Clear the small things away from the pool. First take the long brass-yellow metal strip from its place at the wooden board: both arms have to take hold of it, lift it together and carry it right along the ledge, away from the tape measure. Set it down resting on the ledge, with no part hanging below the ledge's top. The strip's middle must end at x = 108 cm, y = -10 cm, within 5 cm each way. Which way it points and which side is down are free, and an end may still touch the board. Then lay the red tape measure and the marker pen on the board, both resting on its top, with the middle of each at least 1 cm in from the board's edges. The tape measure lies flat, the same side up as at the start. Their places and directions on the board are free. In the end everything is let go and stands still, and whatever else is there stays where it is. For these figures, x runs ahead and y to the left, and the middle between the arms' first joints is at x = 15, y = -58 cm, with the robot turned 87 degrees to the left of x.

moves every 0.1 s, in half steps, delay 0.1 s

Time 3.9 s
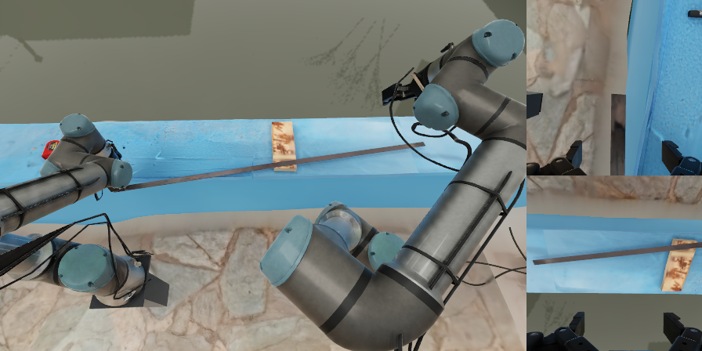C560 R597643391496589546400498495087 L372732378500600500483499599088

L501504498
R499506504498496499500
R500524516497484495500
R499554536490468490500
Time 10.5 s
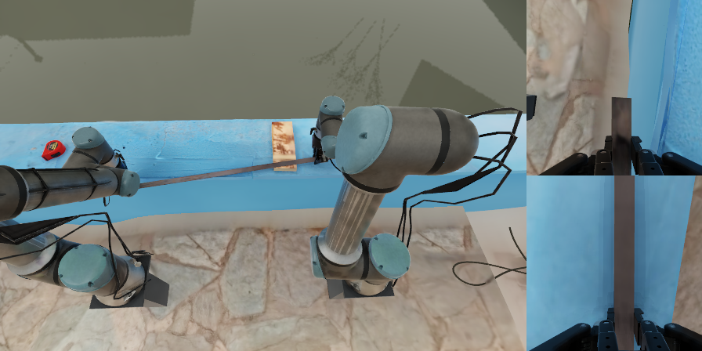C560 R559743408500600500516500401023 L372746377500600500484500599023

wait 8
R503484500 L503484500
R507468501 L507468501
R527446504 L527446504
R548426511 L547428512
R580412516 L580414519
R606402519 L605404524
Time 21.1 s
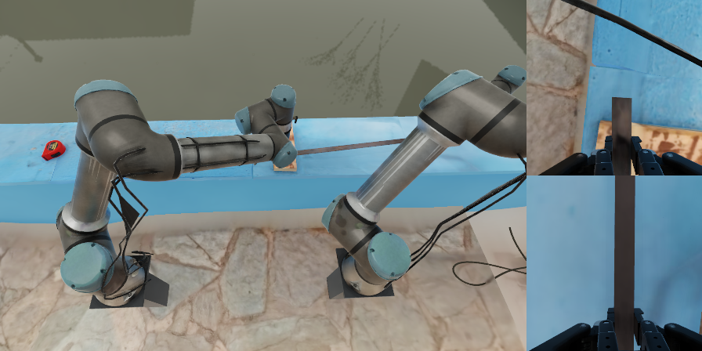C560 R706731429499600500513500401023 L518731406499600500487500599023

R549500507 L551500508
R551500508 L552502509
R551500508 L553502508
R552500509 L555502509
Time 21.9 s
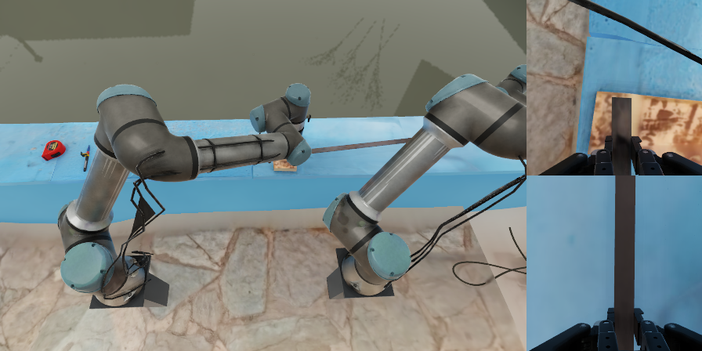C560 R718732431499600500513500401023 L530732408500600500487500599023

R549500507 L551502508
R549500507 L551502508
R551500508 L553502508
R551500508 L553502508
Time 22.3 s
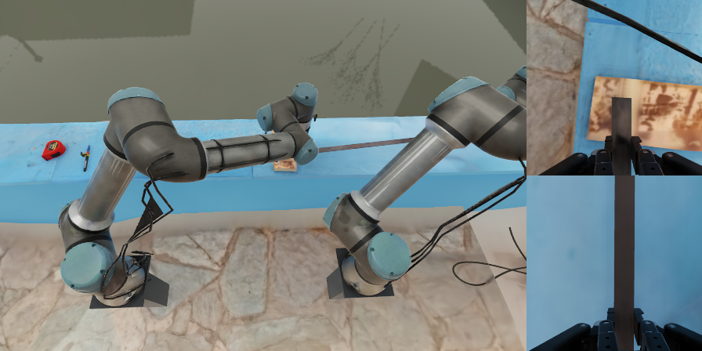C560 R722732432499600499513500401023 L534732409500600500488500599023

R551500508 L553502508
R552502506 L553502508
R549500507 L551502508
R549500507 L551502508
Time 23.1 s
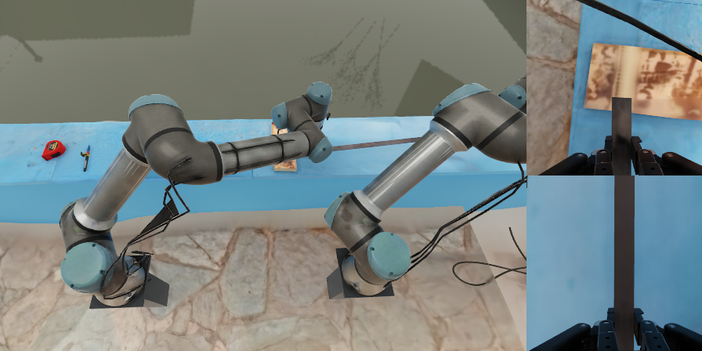C560 R735733434499600499512500401023 L547733411500600500488500599023

R551502508 L553502508
R552502506 L553502508
R549500507 L551502508
R540510505 L543512507
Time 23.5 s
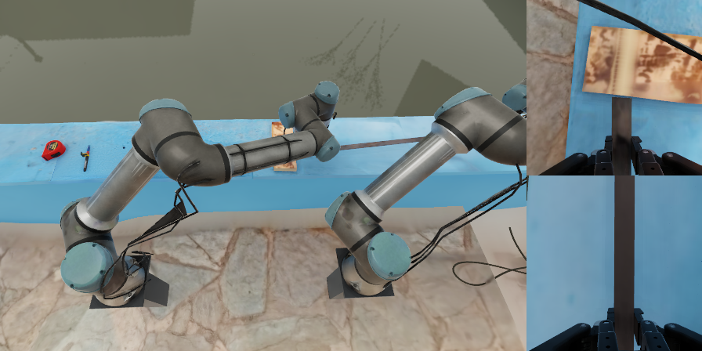C560 R741733435499600499512500401023 L552733413500600500488500599023

R533520504 L535522505
R526532503 L527532504
R522538502 L523540503
R519542502 L522544502
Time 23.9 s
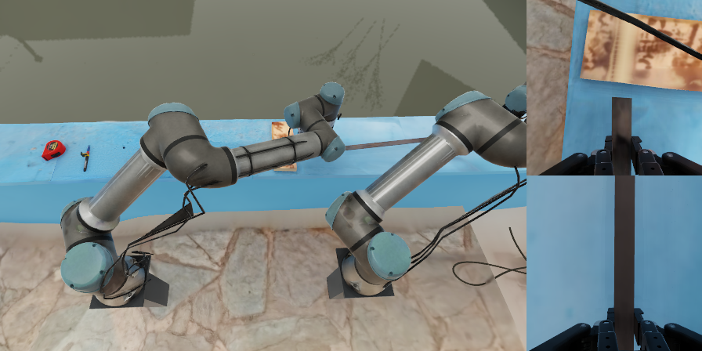C560 R744736435499600499512499401023 L556736413499600500488500599023

R519542502 L522546502
R519544502 L522546502
R516536503 L519538502
R513530503 L514532501
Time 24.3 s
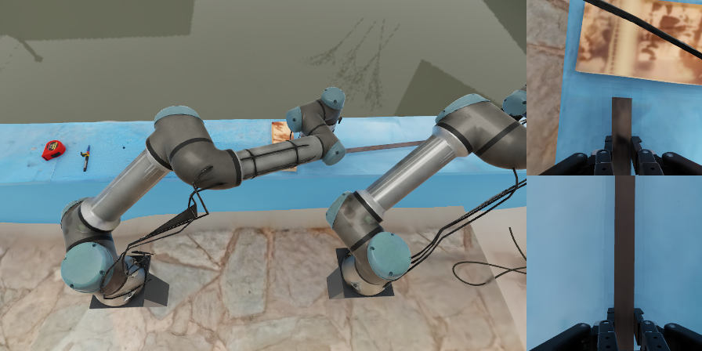C560 R746741435499600499512499401023 L558741414499600500488500599023

R509522502 L512524502
R506514502 L508516499
R504506501 L508510499
R503502500501500498525 L506504499500502500525
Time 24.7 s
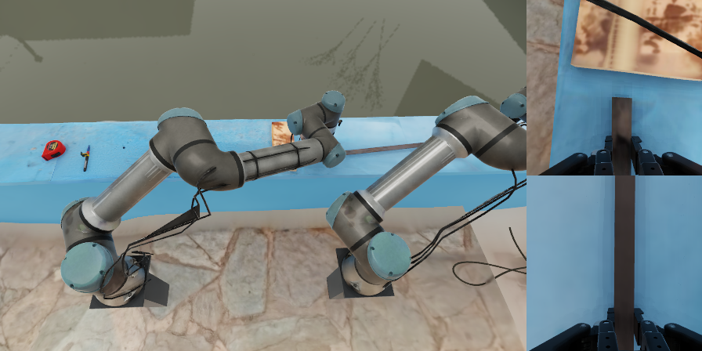C560 R747745435499600499512499401023 L558744414499600500488500599023

R503498500501500498525 L506502499500502500525
R503498500501500498525 L506500499500502500525
R503496500500500500525 L504498498500502500525
R503470500500500500532 L504476498500500500533
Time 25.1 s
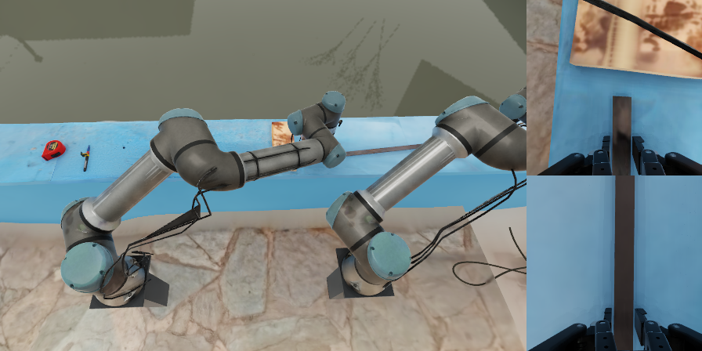C560 R747745435499600499512500401036 L559745414500600500488500599036

R503446500500500500517 L501452498500500500518
R489406488501500498539 L478430518500500500539
R474374478501500498539 L454410540501500498539
R461352468501500498528 L429398561501500498530
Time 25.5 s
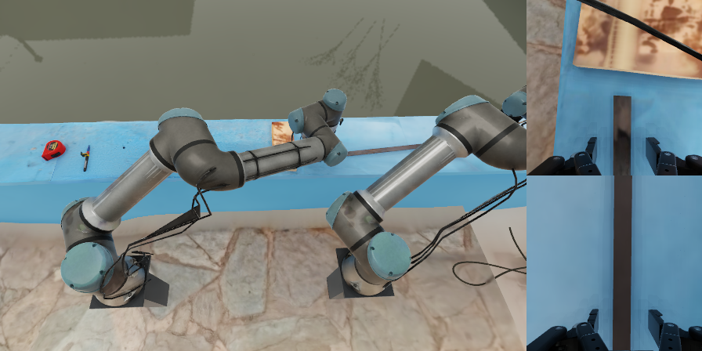C560 R746740435499600499512500401060 L558741414499600500488500599060

R451342459500500500526 L412394575501500498526
R460376467500500500513 L426418561500500500514
R471412476 L448442545
R484450484 L468464526
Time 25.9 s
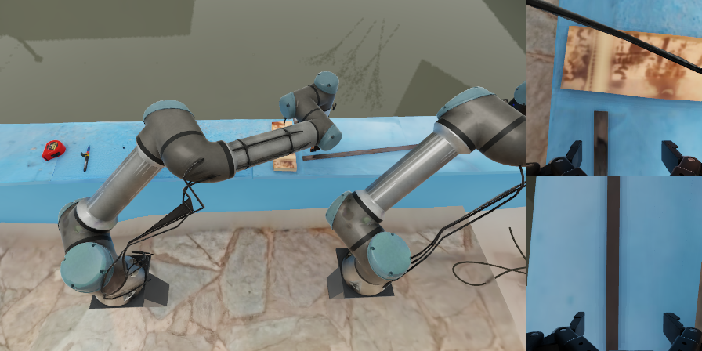C560 R742723431500600500512500401087 L550730421499600500489500599087

R492474491 L483480514
R497486495 L492486509
R498492496 L496490505
R500496497 L497492503
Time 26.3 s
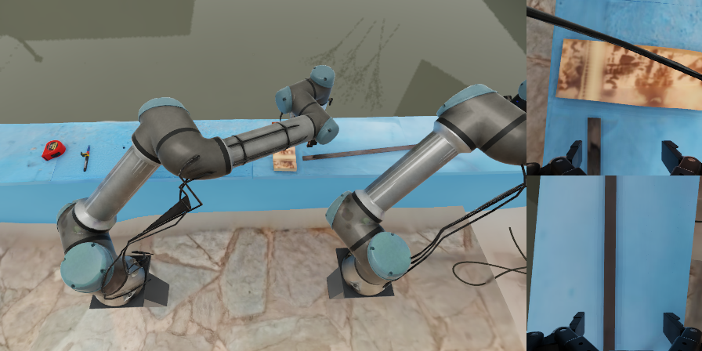C560 R740719430500600500512500401087 L547727424499600500489500599087

L499494502
hold
hold
hold
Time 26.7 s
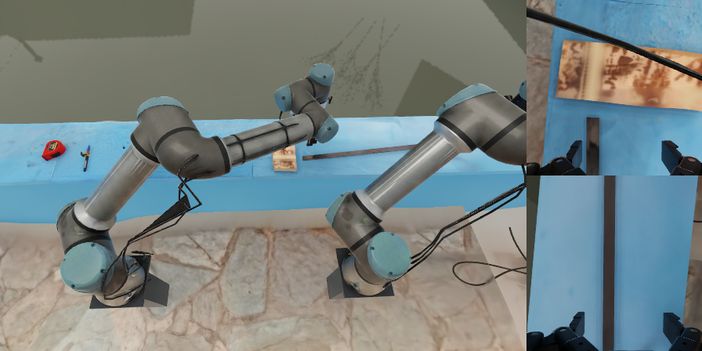C560 R740718430500600500512500401087 L547726424500600500489500599087

L501504498
L501504498
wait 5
L490502510500498500500
L457504540500492500500
L406504586500482500500
L337504638500470500500
L265498685501456498500
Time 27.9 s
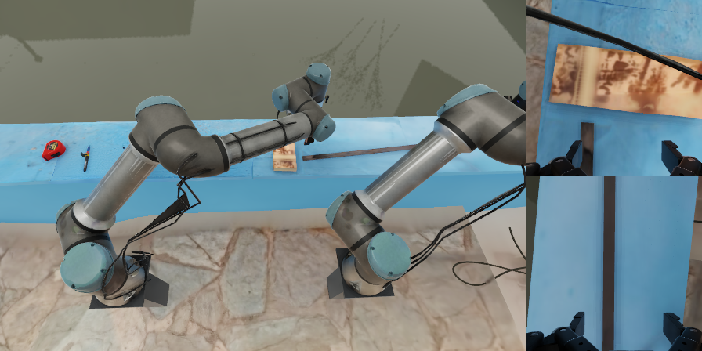C560 R740719430500600500512500401087 L543728428499600500486500599087

L297496656501464498500
L236498677501454498500
L295496629501466498500
L223498651501454498500
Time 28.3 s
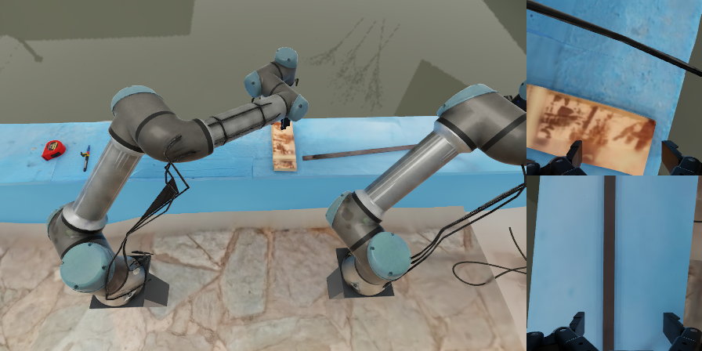C560 R740718430500600500512500401087 L513728450500600500468500595087

L281496612500464500500
L195498632500452500500
L258498599500462500500
L165500608500448500500
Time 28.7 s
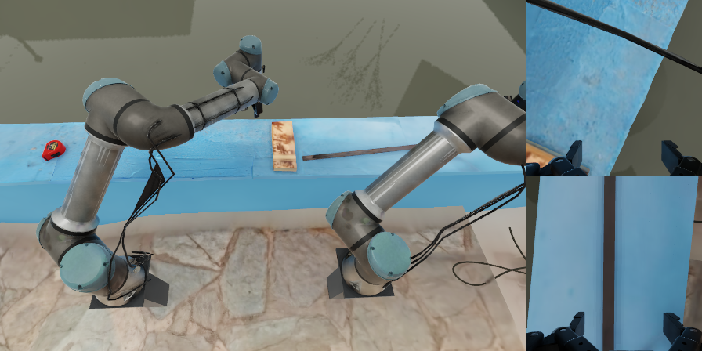C560 R740718430500600500512500401087 L487729464499600500454500589087

L236498578501460498500
L299498555501468498500
L219500552501458498500
L279498536501466498500
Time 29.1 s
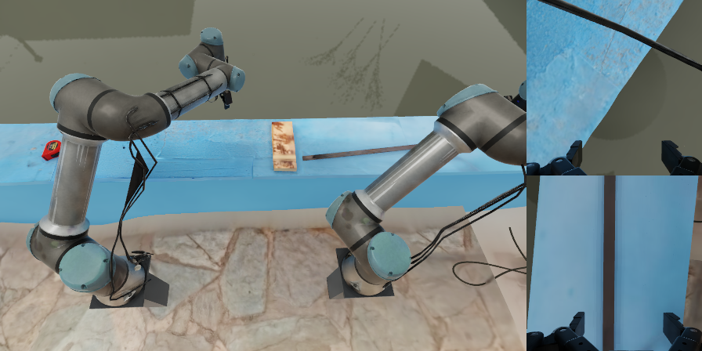C560 R740718430500600500512500401087 L452729475500600500438500579087

L162500530500448500500
L229500518500458500500
L292498510500468500500
L216500489500456500500
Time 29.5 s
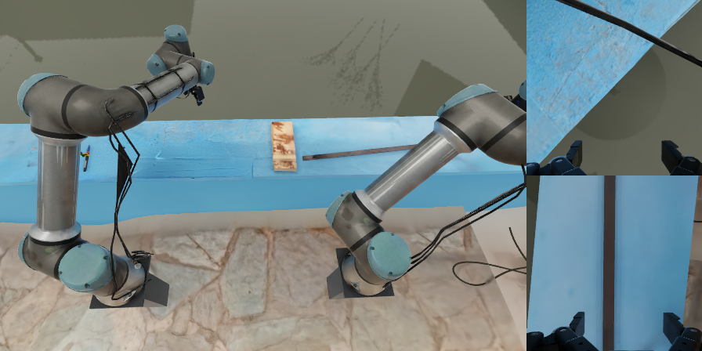C560 R740718430500600500512500401087 L422730478500600500426500568087

L277500488501466498500
L170502457501450498500
L237500460501460498500
L301498466501468498500
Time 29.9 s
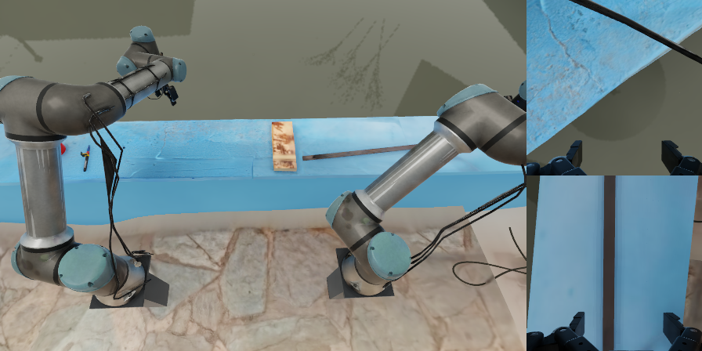C560 R740718430500600500512500401087 L392731477500600499417500555087

L240502432500458500500
L298500443500466500500
L216504399500452500500
L274500416502462501500
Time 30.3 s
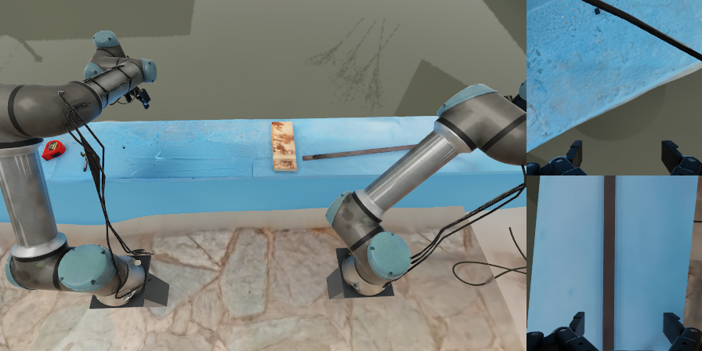C560 R740718430500600500512500401087 L363731470500600499409500541087

L222504372502450501500
L288502396502462501500
L253504359500454500500
L316502387501466498500
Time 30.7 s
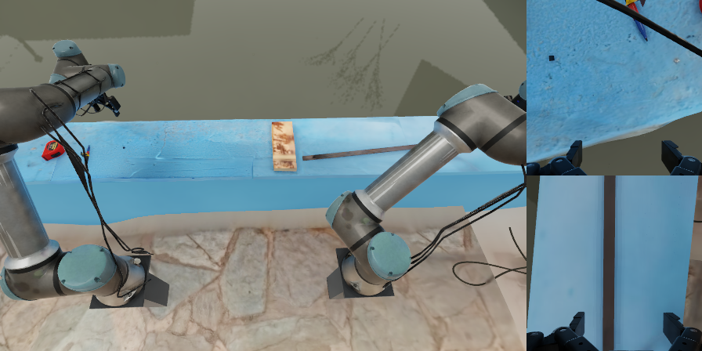C560 R740718430500600500512500401087 L334732458500600499403500524087

L293502356501458498500
L289504337501456498500
L333502366502464501500
L341502359502464501500
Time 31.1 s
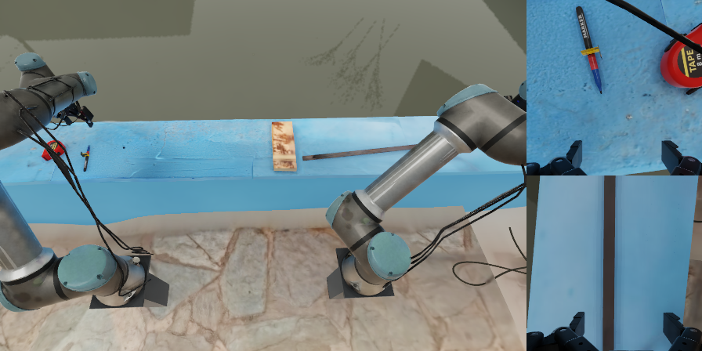C560 R740718430500600500512500401087 L306733439500600499400500505087

L368500374502468501500
L395500395500474500500
L427498425500482500500
L456498453500490500500
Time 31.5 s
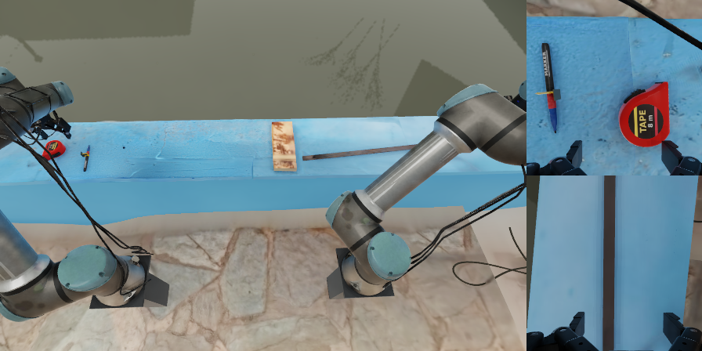C560 R740718430500600500512500401087 L291734425500600500400500493087

L476496475
L487496487
L492494494
L495494496
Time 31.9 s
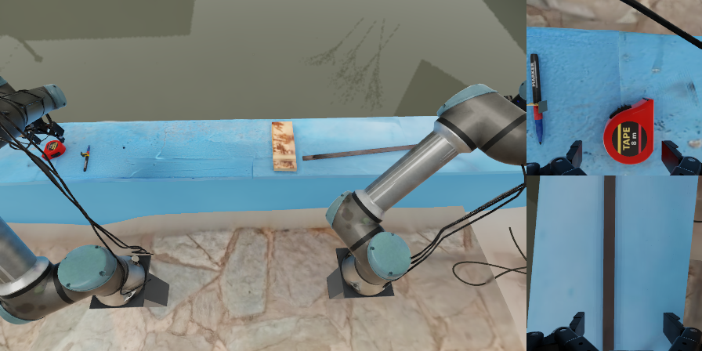C560 R740718430500600500512500401087 L289734422500600499400500491087

L496494499
L497496500
hold
hold
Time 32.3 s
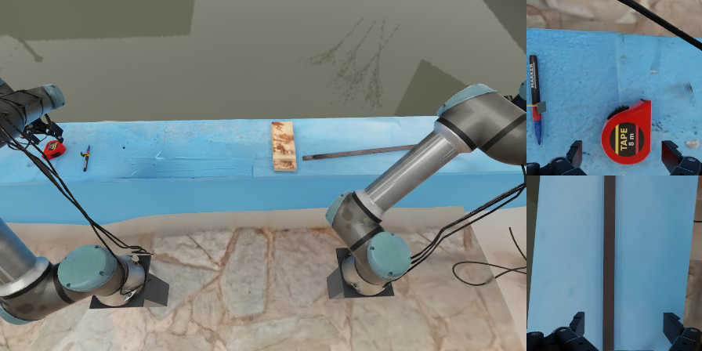C560 R740718430500600500512500401087 L288734422500600500400500491087

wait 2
L494510501
L487520500500504500500
L484526500
L486538499
L491544498
L496548499
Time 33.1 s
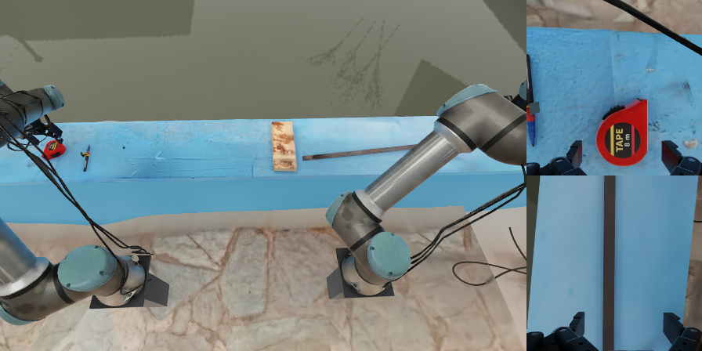C560 R740718430500600500512500401087 L286736422500600500400500493087

L498552499
L500544497
L500538497
L500530497
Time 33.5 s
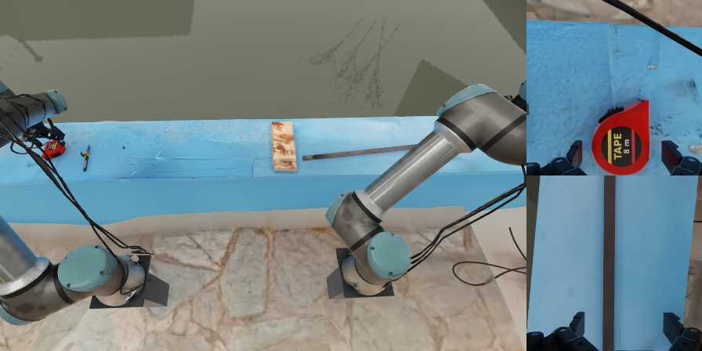C560 R740718430500600500512500401087 L286740422500600500400500493087

L500524497
L501518496
L503512497500500500460
L503510497500500500460
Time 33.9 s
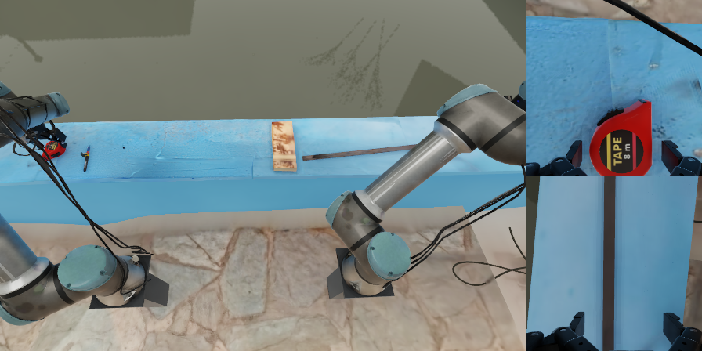C560 R740718430500600500512500401087 L286743422500600500400500493087

L501508498500500500460
L501506498
L501506498498500499460
L501506498498500499460
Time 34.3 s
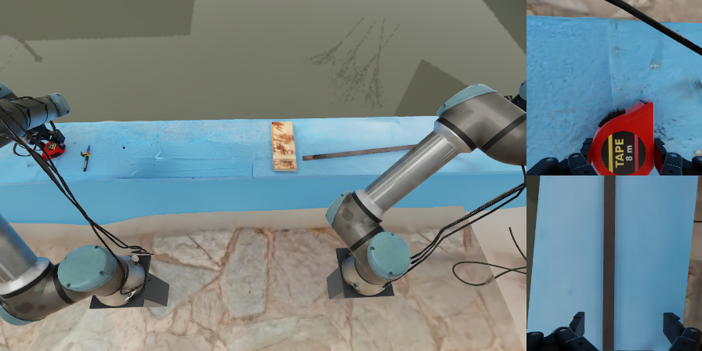C560 R740718430500600500512500401087 L286743422500600500400500493066

L501502496498500499460
L501502496498500499460
L501502496
L501502496
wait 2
L503476497
L503450497
L501402498
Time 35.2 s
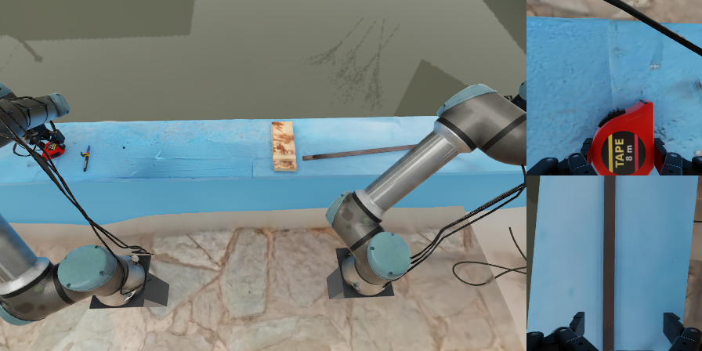C560 R740718430500600500512500401087 L286743422500600500400500493066

L500358503
L499376502
L499406502
L500442500
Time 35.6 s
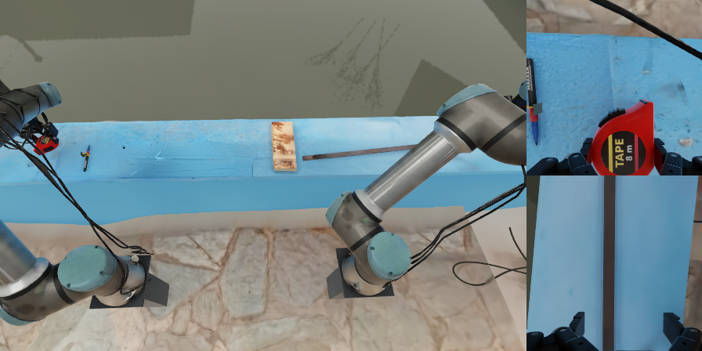C560 R740718430500600500512500401087 L286731422500600499400500493066

L499468502
L499482502
L499488502
L500492503
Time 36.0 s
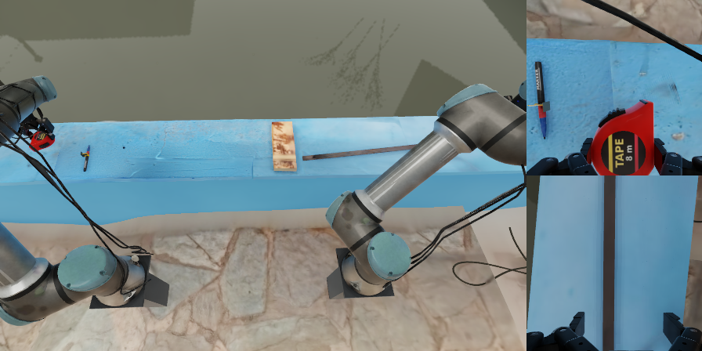C560 R740718430500600500512500401087 L286726422500600499400500493066

L502496501
hold
hold
hold
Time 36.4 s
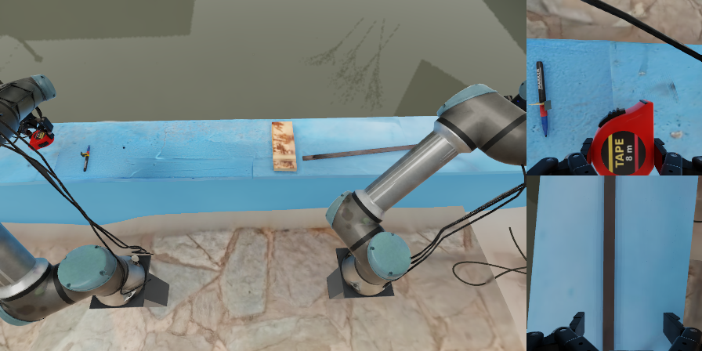C560 R740718430500600500512500401087 L286725422500600500400500493066

hold
L509504508
L536504529
L579504565
L634506605
L697508641
L669508618
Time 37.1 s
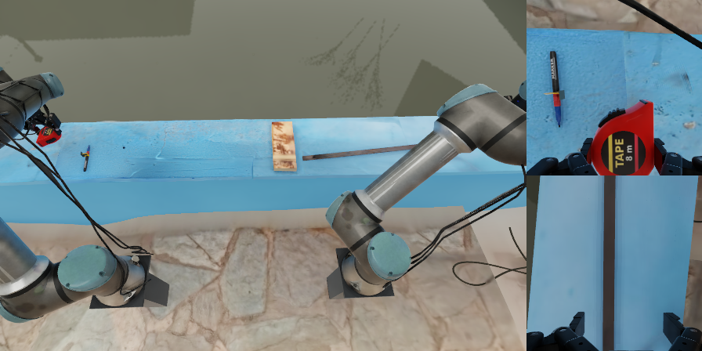C560 R740718430500600500512500401087 L297725430500600500400500493066

L721510635
L777512645
L733510616
L798512623
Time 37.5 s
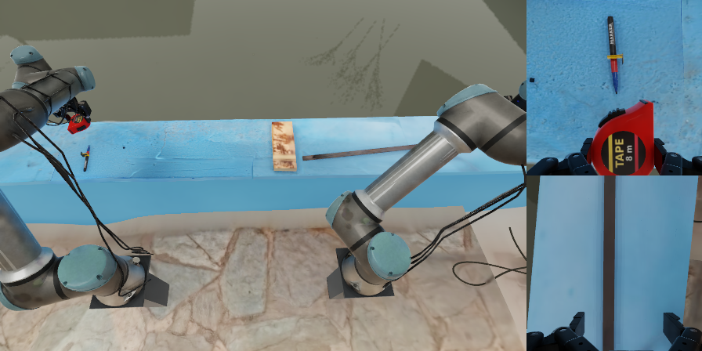C560 R740718430500600500512500401087 L320725445500600500400500493066

L727510586
L799510590
L733510562
L814512562
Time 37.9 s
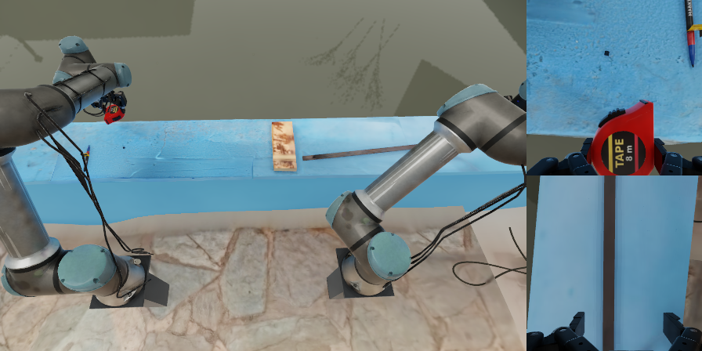C560 R740718430500600500512500401087 L352726458500600500400500493066

L746510541
L828512529
L756510516
L836512494
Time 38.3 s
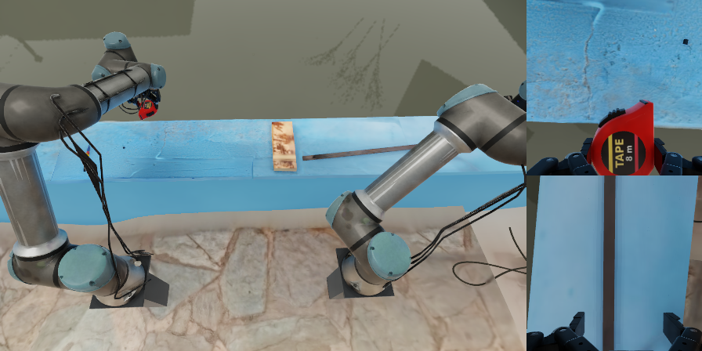C560 R740718430500600500512500401087 L385727464500600500400500493066

L760510489
L834514462
L758512463
L825514428
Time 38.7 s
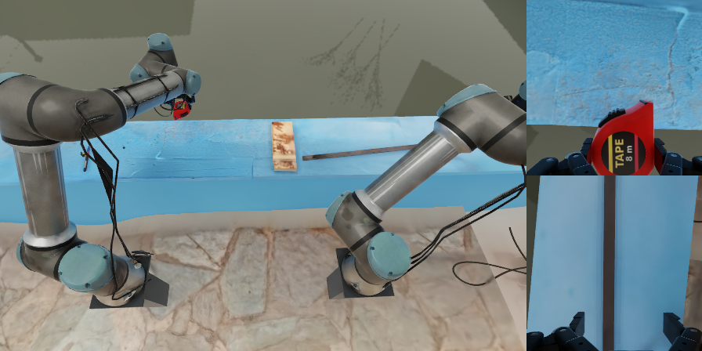C560 R740718430500600500512500401087 L421728463500600500400500493066

L750512439
L807512400
L733510417
L781512379
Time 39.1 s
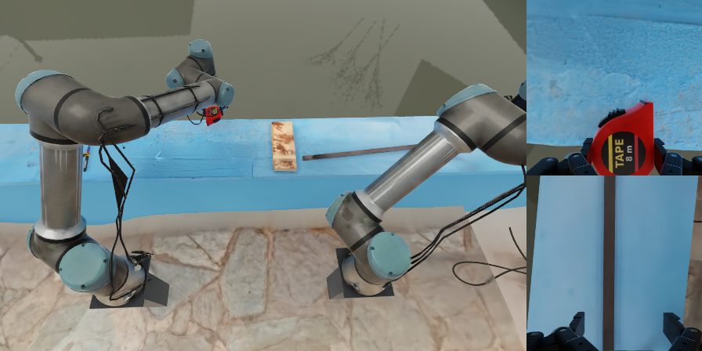C560 R740718430500600500512500401087 L455729455501600500400501493066

L712510402
L750512366
L687510395
L714512363
